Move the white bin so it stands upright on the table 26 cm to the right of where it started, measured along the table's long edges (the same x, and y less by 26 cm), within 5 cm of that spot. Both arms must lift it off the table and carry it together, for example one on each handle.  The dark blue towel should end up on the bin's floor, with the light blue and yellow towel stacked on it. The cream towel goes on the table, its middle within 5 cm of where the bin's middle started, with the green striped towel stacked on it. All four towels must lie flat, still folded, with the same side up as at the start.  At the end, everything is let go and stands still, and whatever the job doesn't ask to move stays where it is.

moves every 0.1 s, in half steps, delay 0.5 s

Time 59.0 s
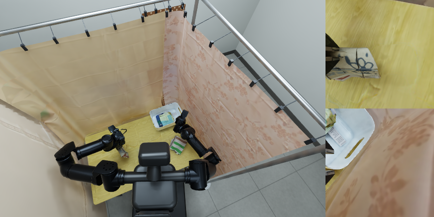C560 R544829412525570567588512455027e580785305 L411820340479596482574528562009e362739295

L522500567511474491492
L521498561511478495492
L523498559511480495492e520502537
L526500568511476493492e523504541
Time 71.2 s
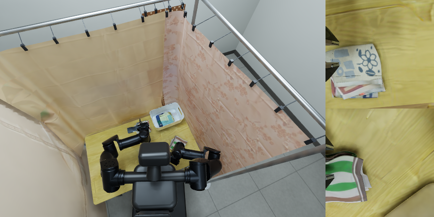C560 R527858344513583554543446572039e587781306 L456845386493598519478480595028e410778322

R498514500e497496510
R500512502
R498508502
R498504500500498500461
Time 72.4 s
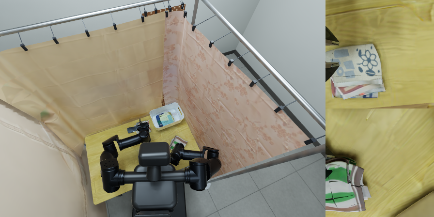C560 R527864345513583554543446572010e586781308 L456845386493598519478480595028e410778322

hold
hold
hold
hold
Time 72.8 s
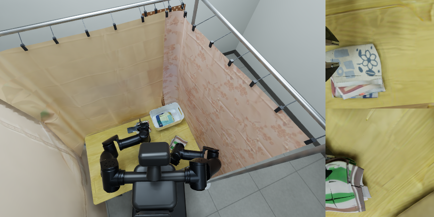C560 R527865345513583554543446573010e585781307 L456845386493598519478480595028e410778322

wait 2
R486496482498504504491
R474492467497508506491
R463494473492518513491
R463496489488528519491
R469496508490532519491
R472496513490532519491
R472496513488532519491e482518480
R472498513488534519491e481518477
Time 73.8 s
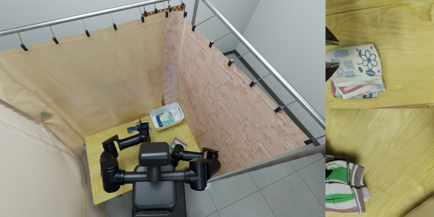C560 R524864340513585551547450572010e584783306 L456845386493598519478480595028e410778322

R471498511487534521491
R473498511488534519491
R474498511488532519491
R476500511490530517491
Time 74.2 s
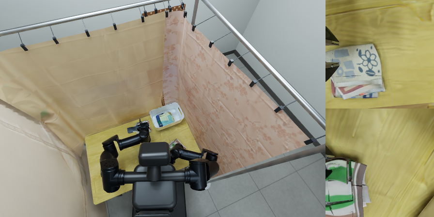C560 R518864340512591539567464564010e582785303 L456845386493598519478480595028e410778322

R485498510495520511491
R487498508495516509491
R485498508495516509491
R485500510495516509491
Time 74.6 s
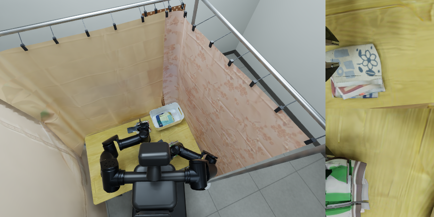C560 R513864341507596527585480549010e579788300 L456845386493598519478480595028e410778322

R485500508495516509491
R487498508495518509491
R487498506495518509491
R491498507497512506491
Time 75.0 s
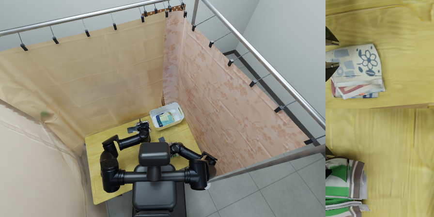C560 R510864341502598521592490538010e578789299 L456845386493598519478480595028e410778322

R495500505
R497498506
R499498506
R499498506
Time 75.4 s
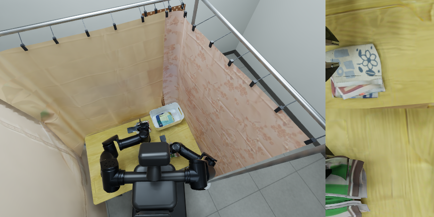C560 R507864342498599516596497527010e576790298 L456845386493598519478480595028e410778322

R500498504
R500498504
R502498504
hold
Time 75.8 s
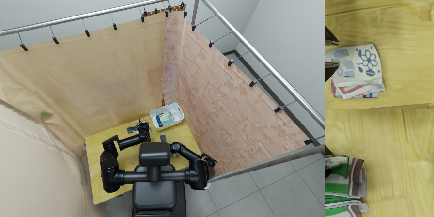C560 R506864342497599515597499524010e576790297 L456845386493598519478480595028e410778322

hold
hold
hold
R500500502500500500520
R500500502500500500520
R500500500500500500517
R500500500500500500505
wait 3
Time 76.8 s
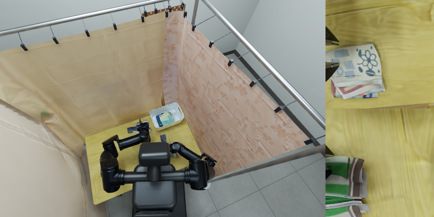C560 R506864343497599515597499524018e576790297 L456845386493598519478480595028e410778322

R500482500
R500464500
R500440500504494502500
R500426500507488505500
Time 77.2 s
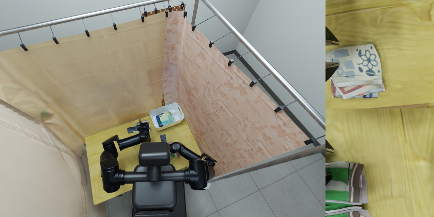C560 R506864343497599515597499524029e576790297 L456845386493598519478480595028e410778322

R500428502511482505500
R500434504513480506500
R500462502508488503500
R502486502e513490512
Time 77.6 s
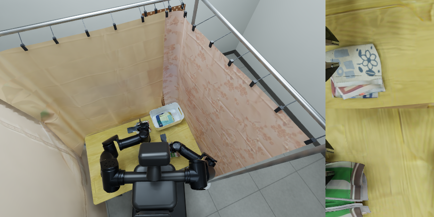C560 R506859343497599515597499524029e577790297 L456845386493598519478480595028e410778322

Re507492509
hold
hold
hold
